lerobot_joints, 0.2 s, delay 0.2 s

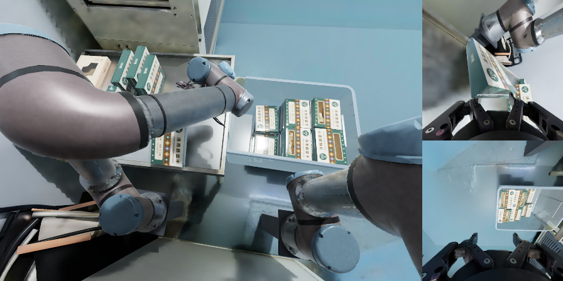R joints 15 -99 107 -108 -62 -70, 371 -684 333, 50 -3 -87, 3 100 -1, 88. L joints 51 -68 104 -74 -73 -60, 393 255 104, -39 71 -58, -3 62 78, 71. Camera 73 8 766, 34 10 -94, 13 -99 -6
{"right_j1.pos": 15.1, "right_j2.pos": -98.7, "right_j3.pos": 106.5, "right_j4.pos": -107.6, "right_j5.pos": -62.1, "right_j6.pos": -70.3, "right_grip.pos": 100, "left_j1.pos": 50.6, "left_j2.pos": -67.6, "left_j3.pos": 104.5, "left_j4.pos": -74.1, "left_j5.pos": -73.0, "left_j6.pos": -60.4, "left_grip.pos": 81}

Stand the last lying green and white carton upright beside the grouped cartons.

{"right_j1.pos": 15.1, "right_j2.pos": -98.7, "right_j3.pos": 106.5, "right_j4.pos": -107.6, "right_j5.pos": -62.1, "right_j6.pos": -70.3, "right_grip.pos": 100, "left_j1.pos": 43.6, "left_j2.pos": -72.4, "left_j3.pos": 106.3, "left_j4.pos": -64.8, "left_j5.pos": -73.2, "left_j6.pos": -95.4, "left_grip.pos": 86}
